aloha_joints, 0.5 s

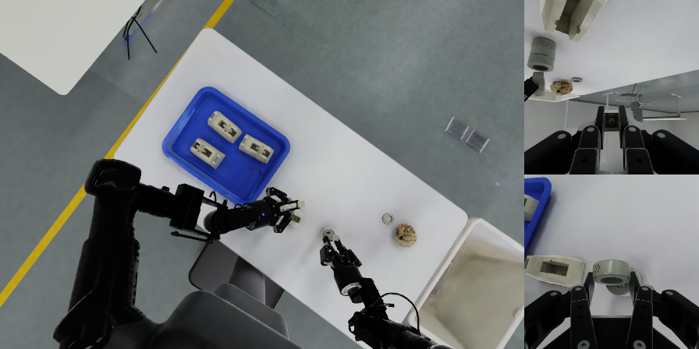R joints 64 -19 -58 85 -43 -42 8, 281 -140 86, 44 51 -74, 32 -86 -40, 44. L joints -39 23 7 -94 121 6 27, 309 32 148, 58 -59 -57, 71 70 -1, 17. Camera 306 148 1003, 3 2 -100, 56 -83 0
[-0.673, 0.408, 0.114, -1.647, 2.118, 0.111, 0.480, 0.19, 1.113, -0.333, -1.017, 1.492, -0.753, -0.731, 0.146, 0.50]

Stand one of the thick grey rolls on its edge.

[-0.673, 0.408, 0.114, -1.647, 2.118, 0.111, 0.480, 0.13, 1.032, -0.424, -0.976, 1.536, -1.482, -0.776, -0.362, 0.00]
